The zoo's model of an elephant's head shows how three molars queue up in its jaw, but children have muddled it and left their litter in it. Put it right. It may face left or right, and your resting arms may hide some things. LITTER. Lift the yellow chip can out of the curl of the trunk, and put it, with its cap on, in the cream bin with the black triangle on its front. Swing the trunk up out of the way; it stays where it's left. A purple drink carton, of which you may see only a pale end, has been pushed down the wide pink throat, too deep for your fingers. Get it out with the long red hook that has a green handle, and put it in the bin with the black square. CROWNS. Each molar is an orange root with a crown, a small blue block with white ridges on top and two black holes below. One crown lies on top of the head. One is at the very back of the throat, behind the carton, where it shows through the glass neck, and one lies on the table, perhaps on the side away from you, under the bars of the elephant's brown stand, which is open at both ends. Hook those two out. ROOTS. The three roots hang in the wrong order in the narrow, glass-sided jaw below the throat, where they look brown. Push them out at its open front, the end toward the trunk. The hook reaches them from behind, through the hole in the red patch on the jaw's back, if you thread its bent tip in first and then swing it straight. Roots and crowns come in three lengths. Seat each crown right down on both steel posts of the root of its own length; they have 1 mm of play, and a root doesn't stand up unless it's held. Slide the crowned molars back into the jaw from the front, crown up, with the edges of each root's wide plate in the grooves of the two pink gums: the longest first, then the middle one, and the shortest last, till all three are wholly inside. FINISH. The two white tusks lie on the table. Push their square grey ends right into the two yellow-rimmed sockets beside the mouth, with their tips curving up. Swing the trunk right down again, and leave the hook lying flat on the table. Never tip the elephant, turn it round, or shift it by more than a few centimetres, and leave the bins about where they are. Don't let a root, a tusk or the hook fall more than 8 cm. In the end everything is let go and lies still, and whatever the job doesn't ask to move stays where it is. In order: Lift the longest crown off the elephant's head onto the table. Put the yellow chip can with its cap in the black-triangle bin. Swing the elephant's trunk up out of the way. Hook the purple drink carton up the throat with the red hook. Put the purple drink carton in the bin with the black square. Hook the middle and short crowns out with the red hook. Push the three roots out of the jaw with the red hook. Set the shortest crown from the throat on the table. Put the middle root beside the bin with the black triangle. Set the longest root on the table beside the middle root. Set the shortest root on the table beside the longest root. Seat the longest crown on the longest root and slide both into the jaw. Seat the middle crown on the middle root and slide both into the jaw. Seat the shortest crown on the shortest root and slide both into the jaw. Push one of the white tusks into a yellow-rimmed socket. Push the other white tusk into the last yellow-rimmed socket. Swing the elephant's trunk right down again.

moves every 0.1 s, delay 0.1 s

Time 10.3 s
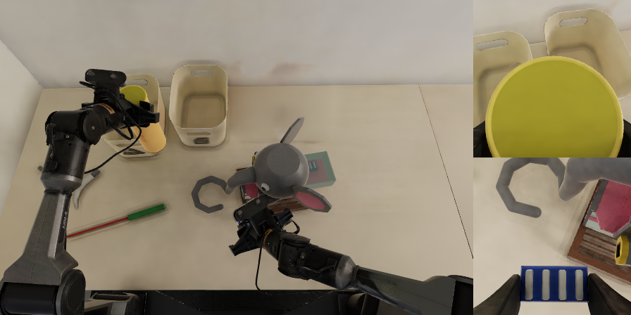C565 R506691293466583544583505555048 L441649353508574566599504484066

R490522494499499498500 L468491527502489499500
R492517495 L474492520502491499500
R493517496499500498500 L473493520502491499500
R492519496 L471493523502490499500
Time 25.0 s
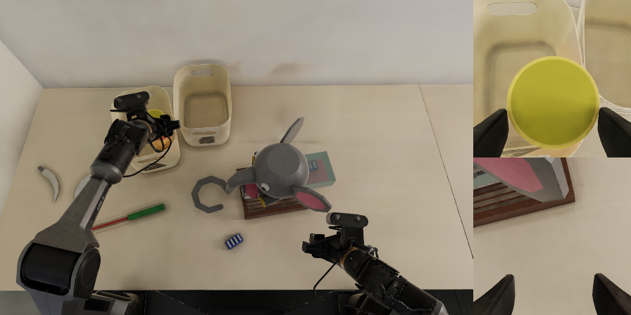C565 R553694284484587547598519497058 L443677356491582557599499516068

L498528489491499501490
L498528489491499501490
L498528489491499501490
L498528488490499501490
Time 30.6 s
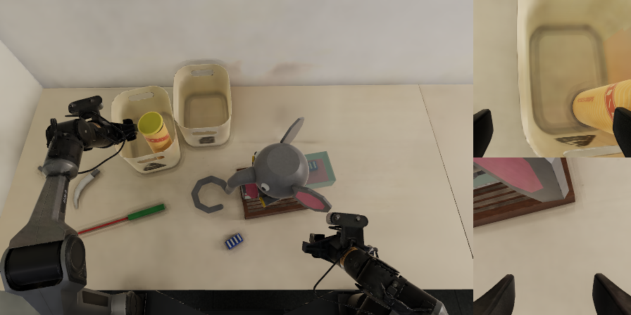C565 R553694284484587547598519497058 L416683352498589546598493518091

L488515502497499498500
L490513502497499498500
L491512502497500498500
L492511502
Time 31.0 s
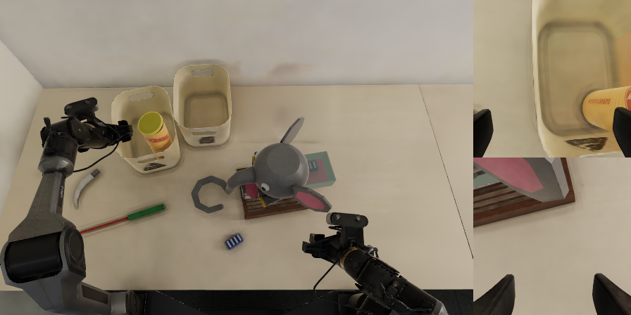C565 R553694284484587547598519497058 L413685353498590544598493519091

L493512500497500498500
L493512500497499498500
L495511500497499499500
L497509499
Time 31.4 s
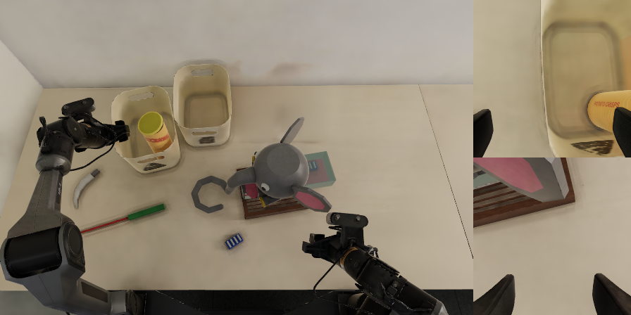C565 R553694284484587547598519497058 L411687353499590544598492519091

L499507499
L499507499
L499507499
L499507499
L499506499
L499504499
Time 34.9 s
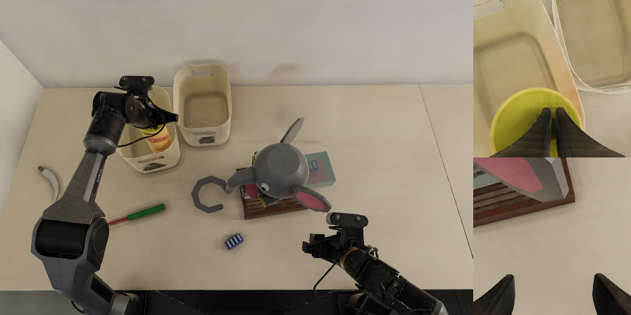C565 R553694284484587547598519497058 L445676360503591542599502489003

L501524490492500501500
L501528488490500501500
L501532486489500501500
L500536484487500502500
L500539483486500502500
L500543481485500502500
L500546480483500502500
L500548479482500502500
L500550478482500502500
L500552476481500502500
L499554475480500503500
L499556474479500503500
L499559473478500503500
L500559472478500503500
L500557472478500503500
L500557472478500503500
L499556472478500502500
L499555472479500502500
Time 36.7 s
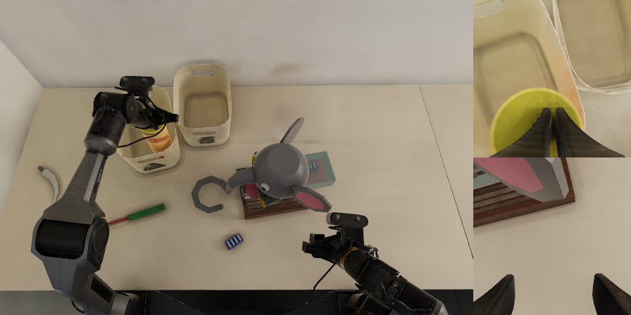C565 R553694284484587547598519497058 L445676360502591542599503489003

L499555472479500503500
L499556472478500503500
L499557472478500502500
L499556472478500502500
L499555472479500503500
L499555472479500503500
L499546477482500502500
L500538482486500501500
L501531486489500501500
L501523490492500501500
L501515493494500501500
L501509495496500500500
L501502496498500500500
L501495497499500500500
L497492496
L494490496
L491489498
L489489498
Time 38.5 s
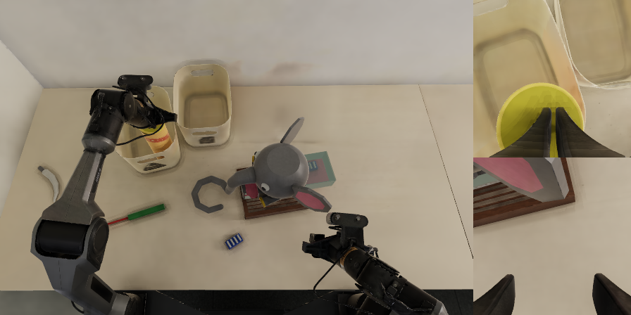C565 R553694284484587547598519497058 L444674359502592540599503490003

L493492498
L498495498
L501496499
L502495499
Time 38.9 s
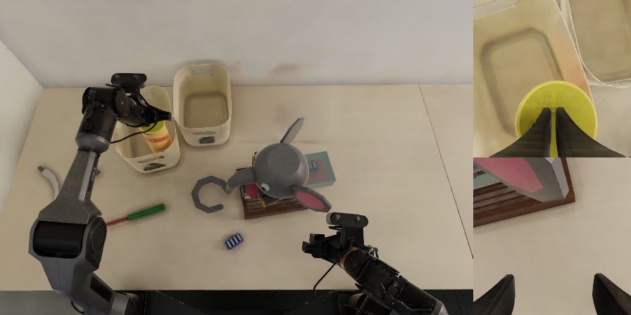C565 R553694284484587547598519497058 L441673359501592540599503490003

L502495499
L502496499
L502496499
L501496499
L501497499
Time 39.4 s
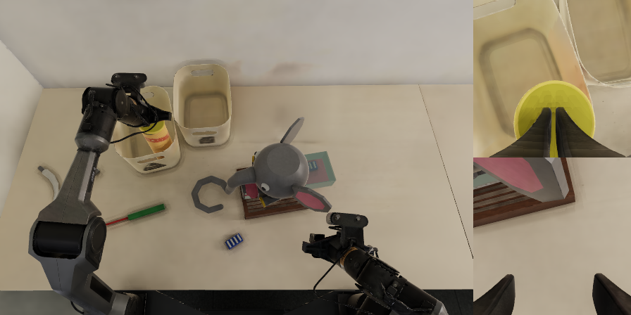C565 R553694284484587547598519497058 L441672359502592540599502490003

hold
hold
hold
hold
L500501500500500500533
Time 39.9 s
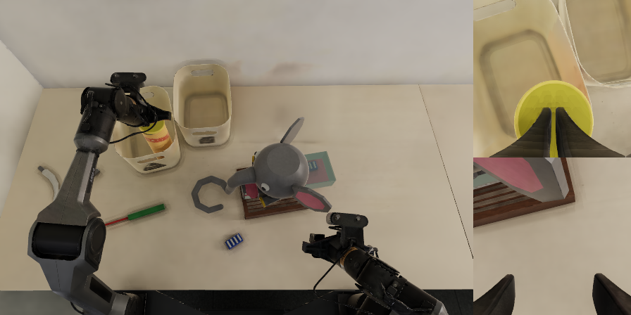C565 R553694284484587547598519497058 L441672359502591540599502490003

L500501500500500500533
L500502500500500500519
L500503500
L500509500
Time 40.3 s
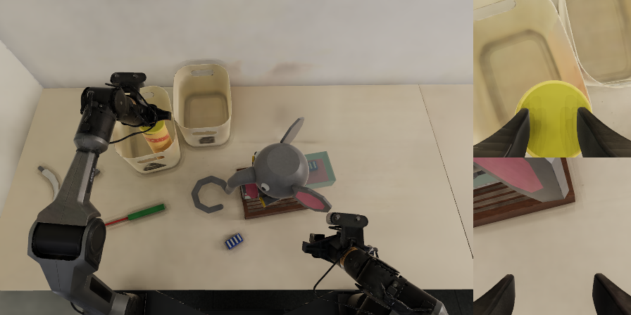C565 R553694284484587547598519497058 L441672359502592540599502490035

L500514500
L500517500
L500518500
L500518498498500500500
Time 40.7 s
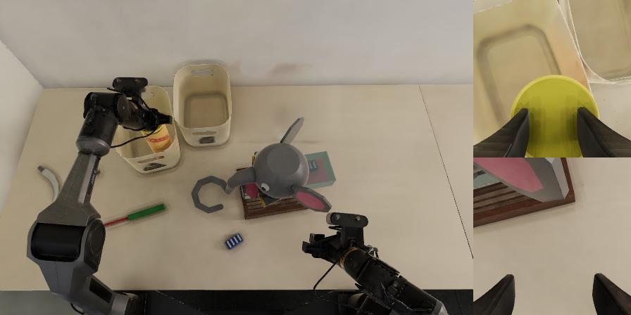C565 R553694284484587547598519497058 L441675358502591541599502490035

L500524494494500501500
L499530490490500501500
L499535487488500501500
L499540484486501501500
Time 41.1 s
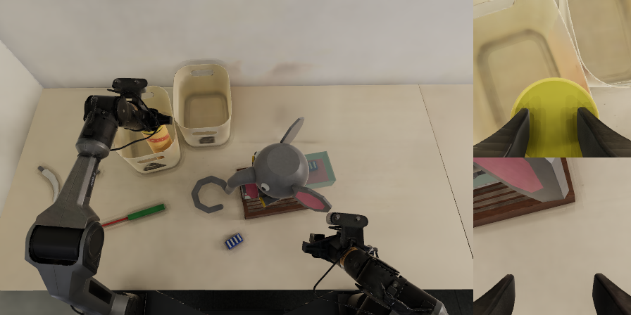C565 R553694284484587547598519497058 L441675359502590543599502490035

L498545481483500501500
L498550478481500502500
L498554475479500502500
L498558472477500502500
L498563468475501502500
L497568465473501502500
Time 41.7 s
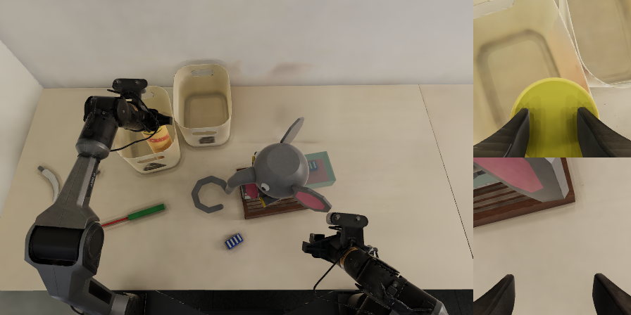C565 R553694284484587547598519497058 L441675358502590543599502490035

L497567466473500503500
L497564466474500502500
L497566464473499502500
L497566465473499502500
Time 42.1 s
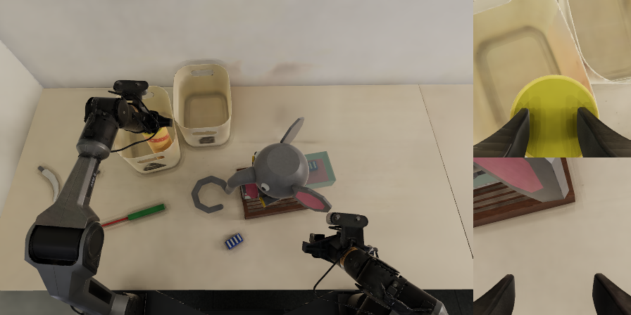C565 R553694284484587547598519497058 L441677358502591542599503488035

L498565465473499502500
L498564465473499502500
L497563465474499502500
L497562465474499502500
L497563465474499502500
L498564465474499502500
L498563465474499502500
L497563465473499502500
L497563465473499502500
L498563465474499502500
L497563464473499502500
L497564464473499502500
L498563464473499502500
L497563464473499502500
L497563464473499502500
L497563464473499502500
L498563464473499502500
L497563464473499502500
L497563464473499502500
L497563464473499502500
L497563464473499502500
L497563464473499502500
L497563464473499502500
L498563464473499502500
L500500500500500500500
hold
L500513497496500500500
L500514495495500500500
L500515495495500500500
L500515495495500500500
L500514495495500500500
L500514495495500500500
L500513496495500500500
L500513496495500500500
L500513495495500500500
L500513496495500500500
L500512497496500500500
L500512497496500500500
L500512497496500500500
L500512497496500500500
L500512497496500500500
L500512497496500500500
L500512496496500500500
R515499502498504498500 L499498496496500501500
R530498504495509496500 L497485497496499501500
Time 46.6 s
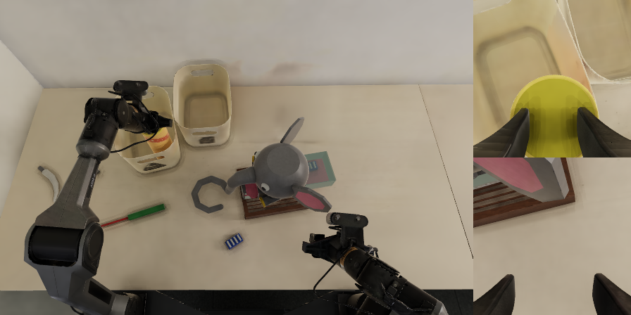C565 R554694284485587547598519497058 L441677358503591542599503488035

R536497504494510495500 L482485496497495499500
R533495503494508496500 L468485497500491498500
R529495502495507496500 L459485501504489497500
R527495502495506497500 L456486500505488497500
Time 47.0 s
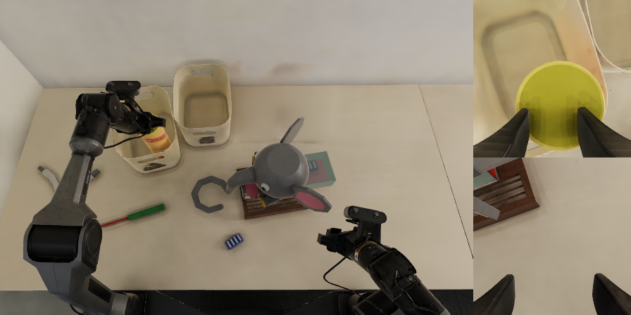C565 R565693286493590544598515484058 L435676355502594535600501494035

R527495503495507497500 L456488498505488497500
R527496503495507497500 L456488498506489497500
R518497502496504497500 L470487501507493499500
R520497502495505497500 L474496503507493499500
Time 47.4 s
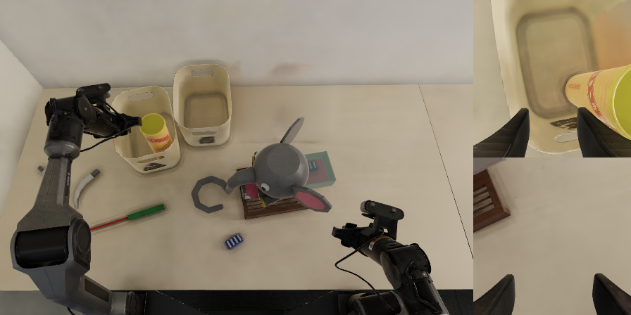C565 R574692287500591541596511475058 L421677353501594534600496508035

R523497503495506497500 L476504504507493499500
R525497503495507497500 L476508504507492499500
R516498502496504498500 L481501505507494500500
R513498502496504499500 L488500506507496501500
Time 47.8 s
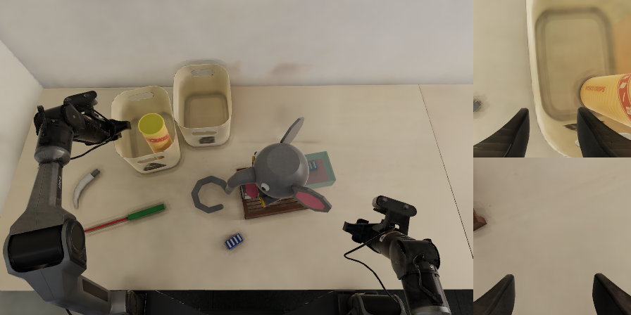C565 R581691288507593537594506468058 L413682352500594535599494516035

R512498502496504499500 L492501507507498501500
R513498502497504499500 L494502507506498501500
R511498502497503500500 L494500507506498502500
R509498501497502500500 L494498507506498502500
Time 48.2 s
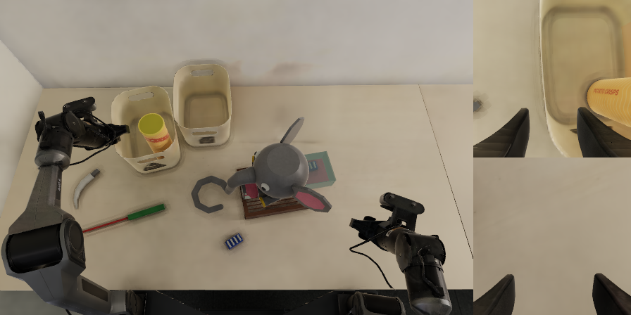C565 R585691288510593534593504463058 L412687351500593536598493518035

R507498501497502500500 L494498507506499502500
R506499501498502500500 L494497507505499502500
R506499501498502500500 L495497508505499501500
R507498502498502500500 L495498508505498501500
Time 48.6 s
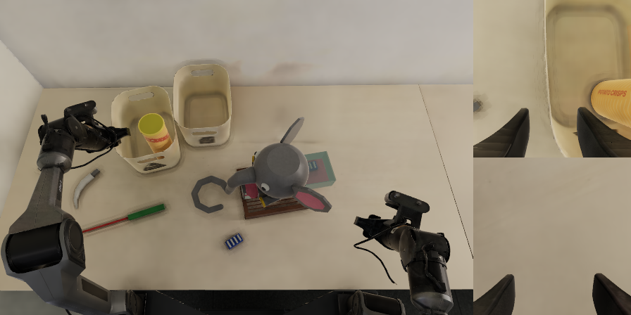C565 R588691288511594533592503461058 L411689351500593537598493519035

R505498502 L495497507505499501500
R502498502 L495495507505499502500
L496493507505499502500
L496492508504499502500
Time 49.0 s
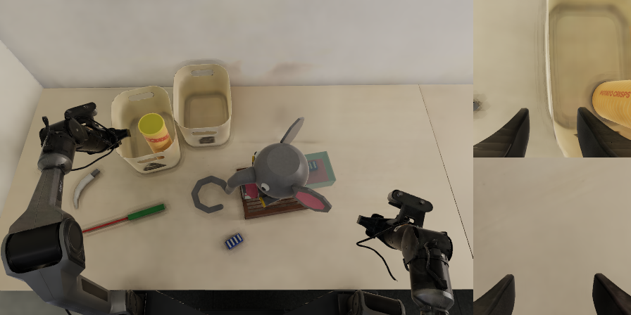C565 R589691289512594532592502460058 L411691351500593538598492520035

L496491508504500502500
L496491508504500502500
L496491507504500502500
L497492506503500501500
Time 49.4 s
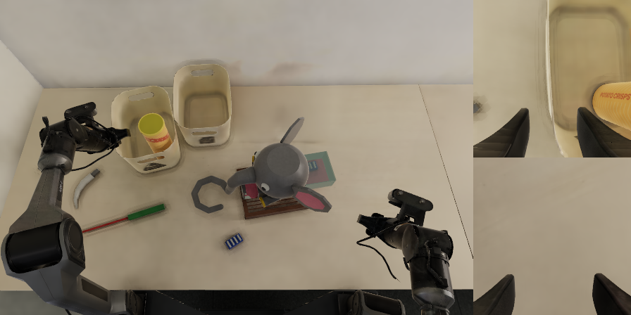C565 R590690289512594531592502460058 L410690352499592539598492520035

L498495504
L499497502
hold
hold
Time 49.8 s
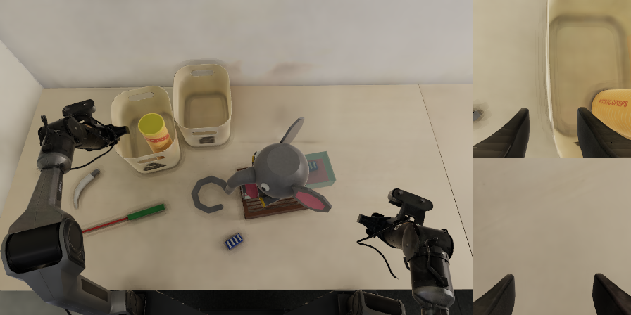C565 R590690289512594531592502460058 L410689353499591541598492520035

hold
L499508504501500500486
L499515509502500500486
L498522513502500500494
L500527512
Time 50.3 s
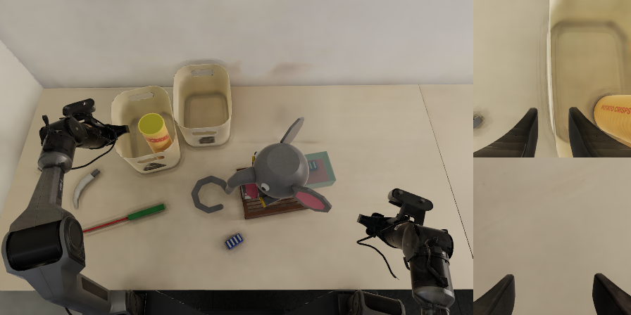C565 R590690289512594531592502460058 L409690355498590543598493520022

L501528512501500499500
L502528512
L502519508
L503512503
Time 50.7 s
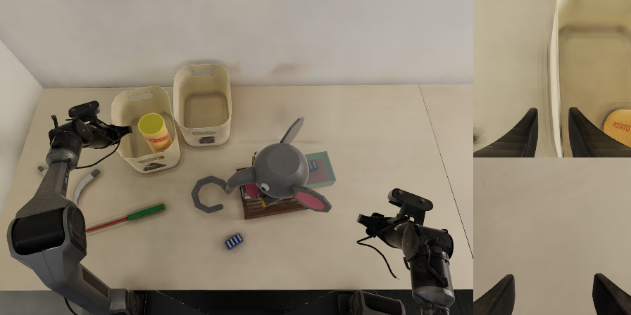C565 R590690289512594531592502460058 L408698360497590544598493520022

L504506499500500498478
L505504499500500498478
L504505498500500499492
L504504497
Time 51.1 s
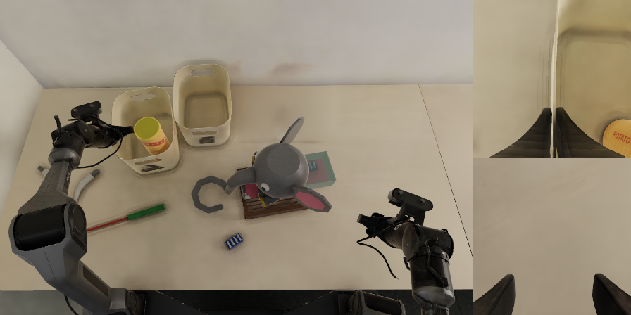C565 R590690289512594531592502460058 L408699361498589545598493519002

L503504497
L503504497
L503504498
L502504498
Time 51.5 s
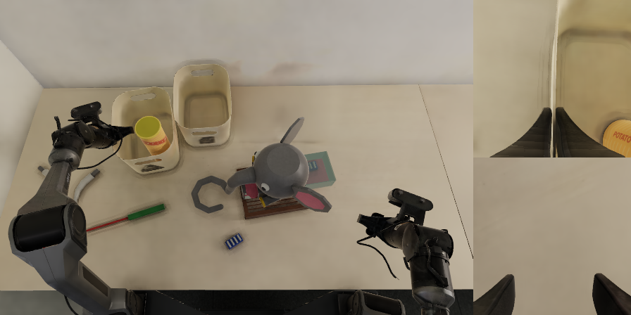C565 R590690289512594531592502460058 L408699361497589546598493519002

L502503498
L502503498
L500503500498501499499
L498503503
L494503507499502499499
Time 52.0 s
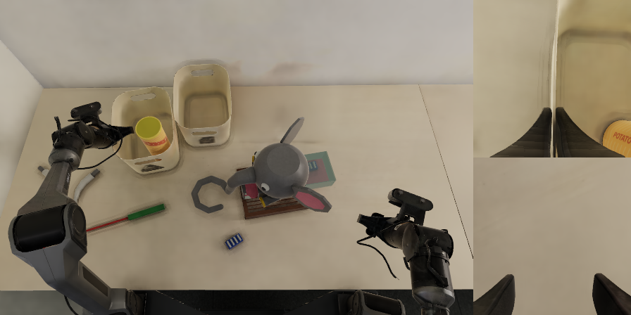C565 R590690289512594531592502460058 L408699361497589546598493519002

L491502510499503499499
L488502514499504499499
L486503515499504500499
L484502515499504500499
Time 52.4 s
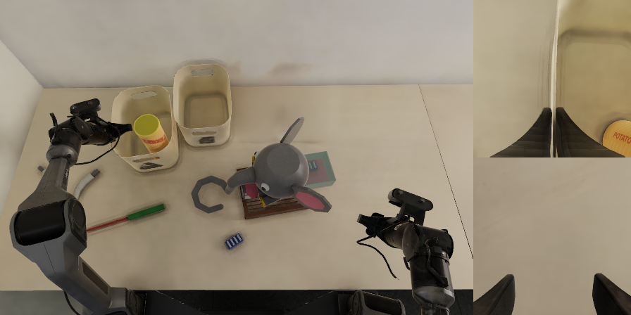C565 R590690289512594531592502460058 L407699364500589546598491516002

L483503515499504501499
L482503515499504501499
L481503515499504501499
L482503513499504501499
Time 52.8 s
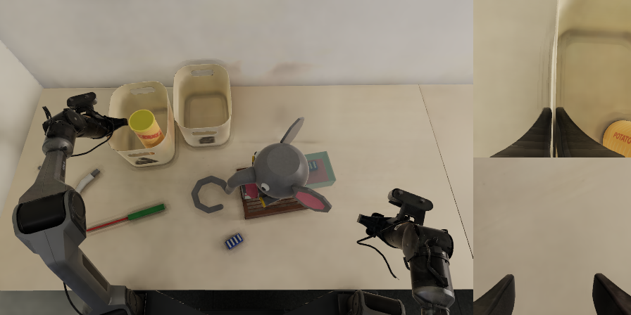C565 R590690289512594531592502460058 L404700369503589546599491512002

L483503511499503501499
L484503509499503501499
L487504506
L488504505
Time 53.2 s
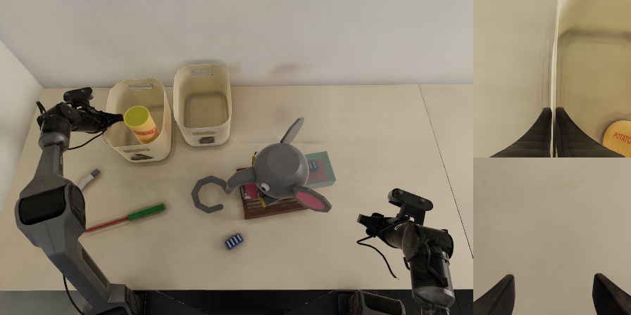C565 R590690289512594531592502460058 L401700373504589546599491508002

L488504505499502501499
L486504506
L486504506
L487504505499501501499
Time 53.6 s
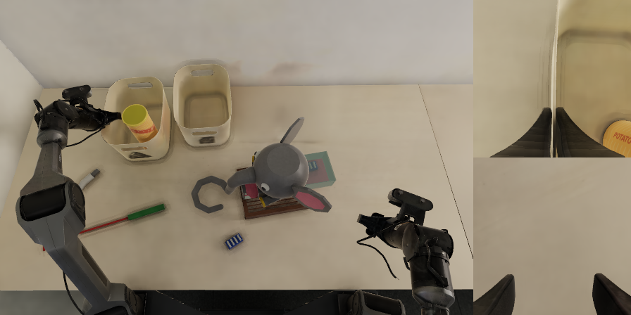C565 R590690289512594531592502460058 L399700375505589546599491507002

L489504502
L491504500
L491504500
L491504500
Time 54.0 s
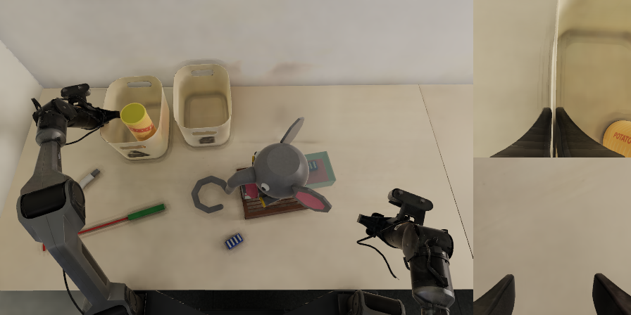C565 R590690289512594531592502460058 L398700376506589546599490506002

L491504500
L492504499
L493504499
L494504499
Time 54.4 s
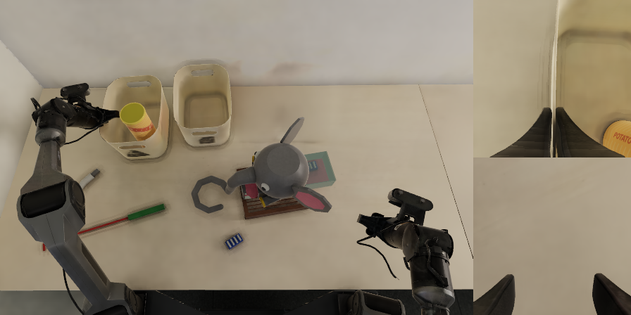C565 R590690289512594531592502460058 L398700376506589546599490506002

L494504498
L496503498
L496503498
L496503499499500501540
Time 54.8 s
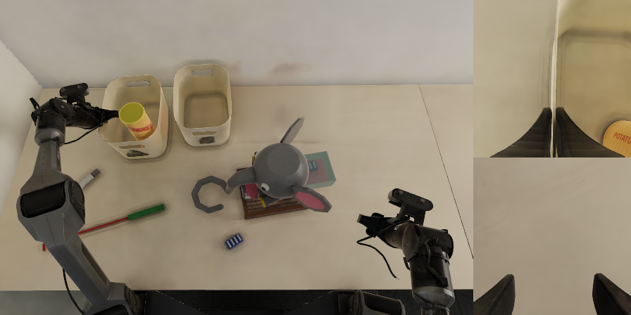C565 R590690289512594531592502460058 L397700376506589546599490506002

L497503499499500501540
L498500499500501501530
L502490502502501501510
L505487503503501500500
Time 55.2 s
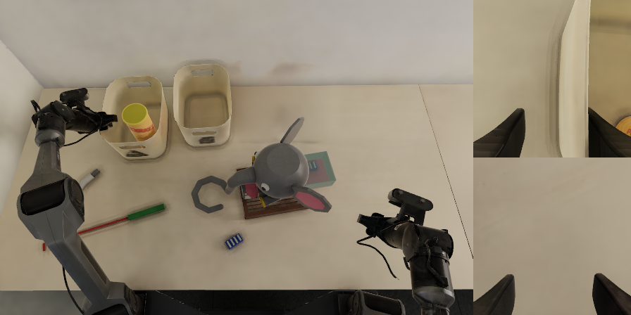C565 R590690289512594531592502460058 L395705374505590542599491507043

L505487503
L504489503
L504493502
L503481497
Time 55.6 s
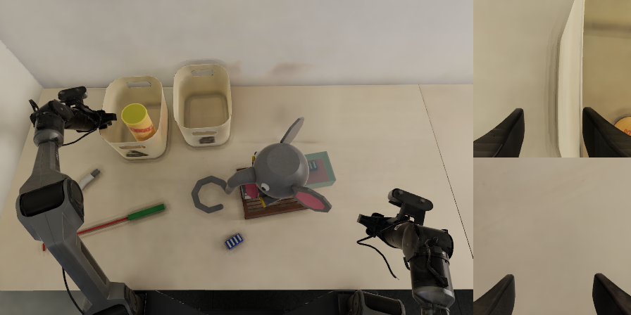C565 R590690289512594531592502460058 L395702375505590544599491507043

L501468491
L500458486
L498454483
L500465474
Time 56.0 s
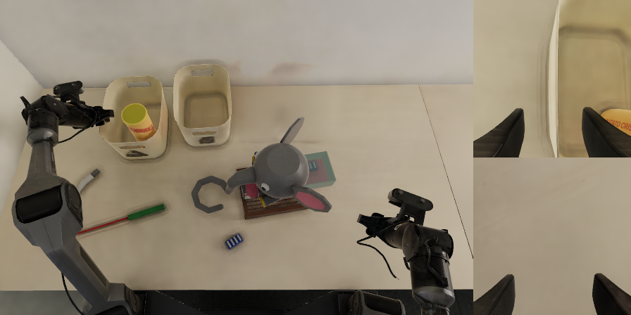C565 R590690289512594531592502460058 L397692372506589545599490505043

L503476466
L506484461
L504493472
L510498475498499498500
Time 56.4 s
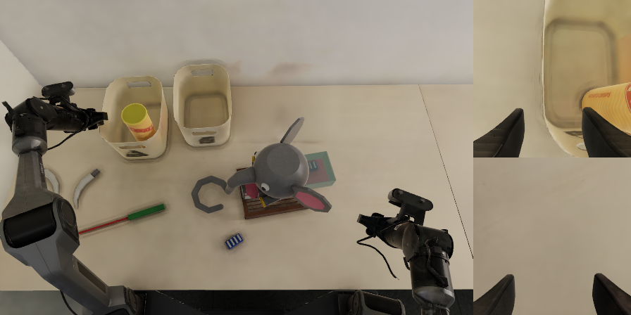C565 R590690289512594531592502460058 L399682362506589545599490505043

L517502474497498496500
L524504470496498494500
L518503479497498495500
L524506484496498493500
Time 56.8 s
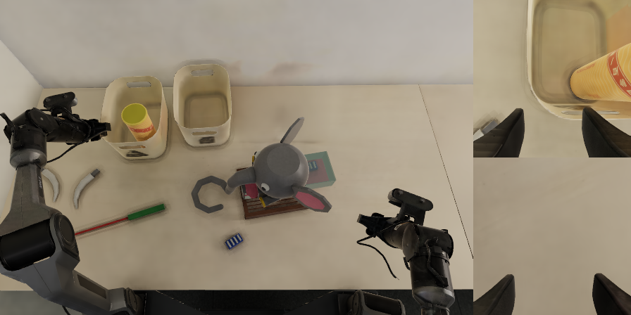C565 R590690289512594531592502460058 L404681353509590542599487506043

L531510485494497490500
L539513482493497487500
L531511486494497490500
L530510485494497490500
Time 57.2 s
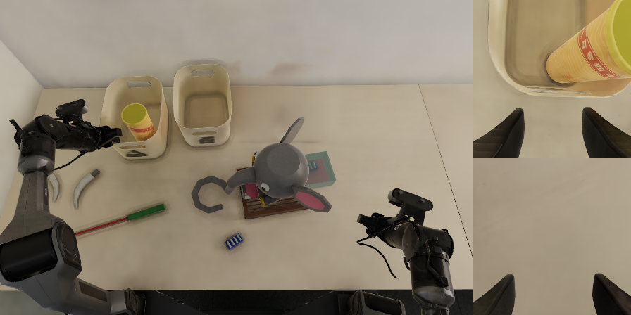C565 R590690289512594531592502460058 L414683348517591538597478509043

L533511484493497489500
L538513482492497487500
L531511486493497490500
L531510485493497490500
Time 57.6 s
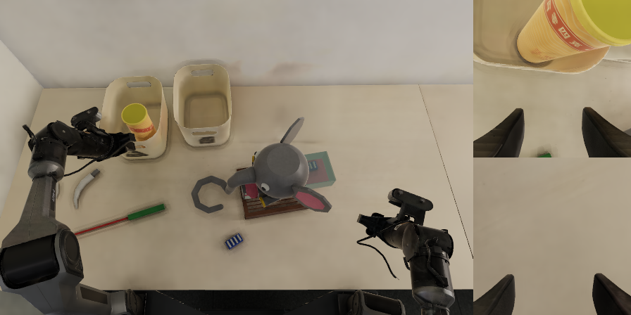C565 R589690289512594531592502460058 L425686343526591532594468513043

L534511484493497489500
L538512481492497488500
L530510485494498490500
L530510486494497490500
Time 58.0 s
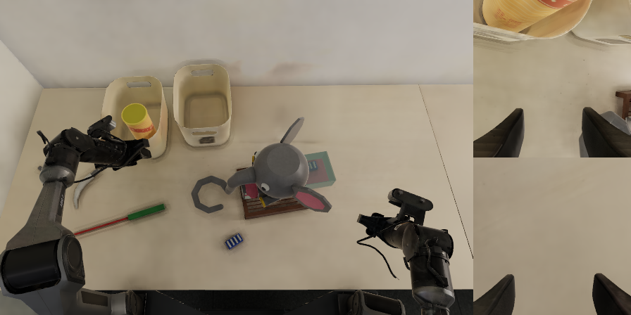C565 R589690289512594531592502460058 L436689337536589526589459518043

L533511485494497489500
L538512483493497488500
L529510488494497491500
L529510488494496491500
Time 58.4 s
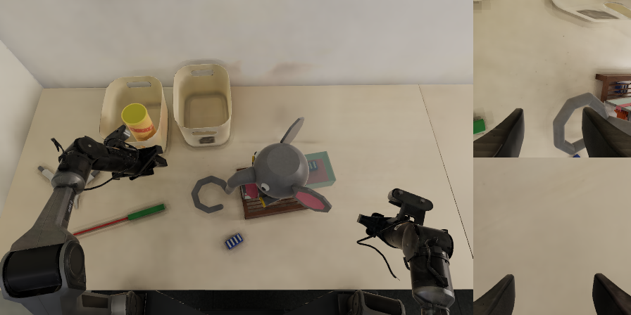C565 R589690289512594531592502460058 L447692332546586521584450522043

L532510487494496490500
L535512485494496489500
L528510488495496491500
L524508490495497492500
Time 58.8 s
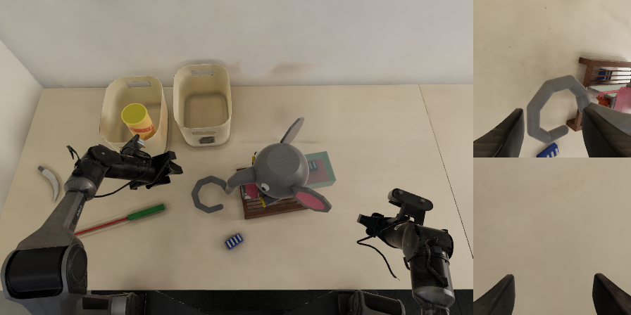C565 R589690289512594531592502460058 L458694327555582517577443528043

L521507492496497494500
L520507492496497494500
L516508493496497495500
L513507495497498496500
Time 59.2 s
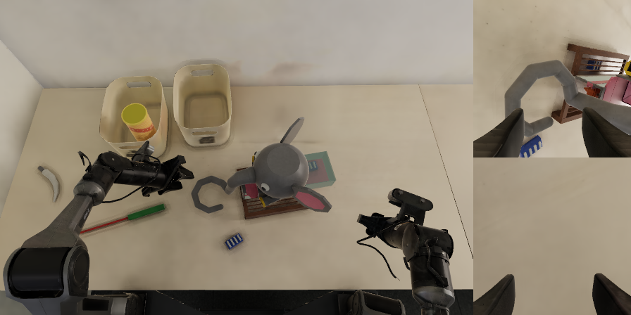C565 R589690289512594531592502460058 L465696324560578515572438532043

L510506496497498497500
L509506496497499497500
L508507496497499498500
L508507496497499498500
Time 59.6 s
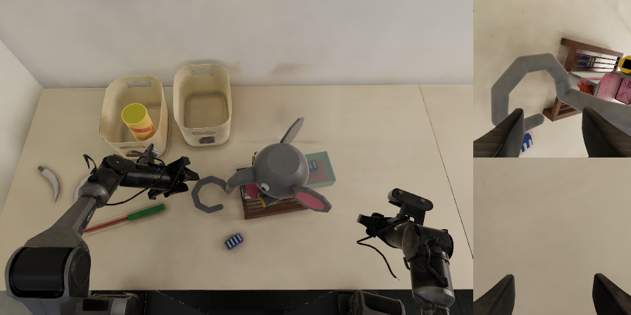C565 R589690289512594531592502460058 L469696323563576514569436534043

L508508495497499498500
L505508496498499498500
L502508498
L501507499
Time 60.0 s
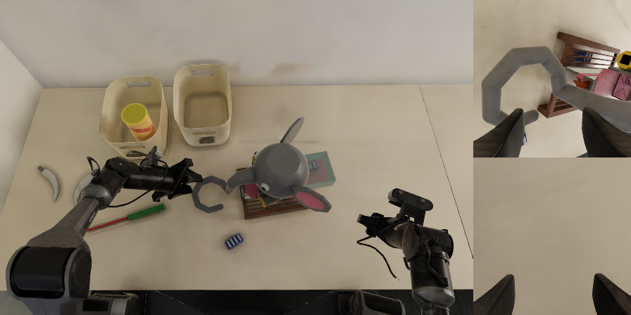C565 R589690289512594531592502460058 L471697322565575514567435535043

L500506499
L500507499
L499507499
L499506499
